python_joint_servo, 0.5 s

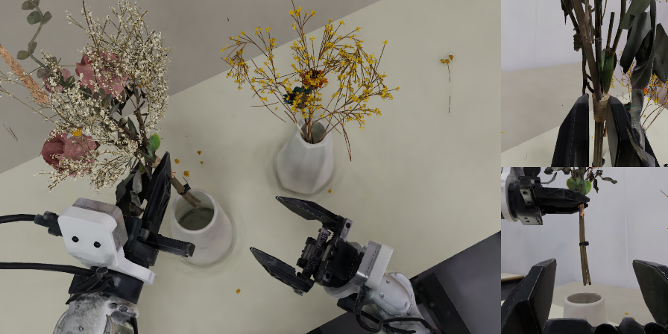R joints 1 -4 8 -15 18 -26 32, 265 -46 184, 69 54 49, 62 -78 -2, 59. L joints -52 31 7 -25 -73 60 11, 352 34 283, 73 -68 -1, -67 -71 23, 11. Camera 147 41 841, 27 -14 -95, -46 -89 0
right.servo_j([0.014, -0.065, 0.133, -0.255, 0.313, -0.451, 0.552])
right.gripper.move(0.059)
left.servo_j([-0.904, 0.547, 0.122, -0.435, -1.273, 1.051, 0.193])
left.gripper.move(0.011)

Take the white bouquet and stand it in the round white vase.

right.gripper.move(0.060)
left.servo_j([-0.707, 0.522, 0.037, -0.453, -1.045, 0.874, -0.004])
left.gripper.move(0.000)
